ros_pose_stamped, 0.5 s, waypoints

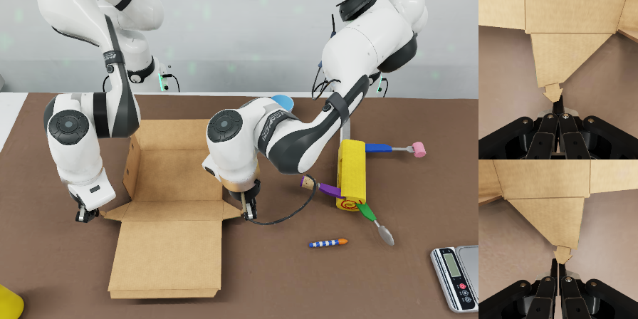R 610 -408 46, -2 -17 -99, 100 -7 0, 4. L 598 -4 46, -3 18 -98, -99 -13 1, 0. Camera 1064 -33 896, -59 -1 -81, -1 100 0
right_pose: {position: {x: 0.6102, y: -0.4075, z: 0.0462}, orientation: {x: 0.729, y: 0.679, z: -0.064, w: 0.057}}
right_gripper: {position: 0.0042}
left_pose: {position: {x: 0.5982, y: -0.0039, z: 0.0458}, orientation: {x: -0.749, y: 0.656, z: 0.069, w: 0.056}}
left_gripper: {position: 0.0000}

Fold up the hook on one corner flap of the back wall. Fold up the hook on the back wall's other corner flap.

right_pose: {position: {x: 0.6132, y: -0.3870, z: 0.0444}, orientation: {x: 0.729, y: 0.679, z: -0.065, w: 0.057}}
right_gripper: {position: 0.0041}
left_pose: {position: {x: 0.6040, y: -0.0282, z: 0.0426}, orientation: {x: -0.749, y: 0.656, z: 0.069, w: 0.056}}
